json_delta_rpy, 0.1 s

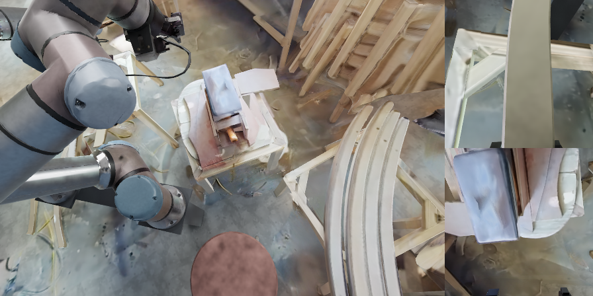R 396 -245 883, 53 6 -85, -30 95 -11, 50. L 561 293 494, -42 -7 -90, -51 84 17, 41. Camera -30 -523 1264, 36 17 -92, 21 -97 -10

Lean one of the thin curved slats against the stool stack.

{"right": {"position": {"x": 8.4, "y": 14.8, "z": -16.3}, "rotation": {"roll": -2.2, "pitch": -1.1, "yaw": 6.4}, "grip": 0.57}, "left": {"position": {"x": -2.1, "y": -25.1, "z": 8.6}, "rotation": {"roll": 2.0, "pitch": 3.1, "yaw": 3.8}, "grip": 0.01}}
